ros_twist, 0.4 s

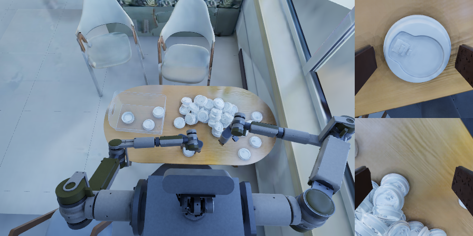R 390 -234 143, 0 -1 -100, -71 71 -1, 84. L 352 -13 30, 0 1 -100, -33 -94 -1, 84. Camera -18 35 1268, 43 2 -90, 3 -100 -1

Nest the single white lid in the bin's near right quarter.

right_twist: {linear: {x: 0.000, y: 0.000, z: 0.000}, angular: {x: 0.00, y: 0.00, z: 0.00}}
right_gripper: {position: 0.084}
left_twist: {linear: {x: 0.001, y: 0.003, z: -0.011}, angular: {x: 0.00, y: 0.00, z: 0.00}}
left_gripper: {position: 0.084}
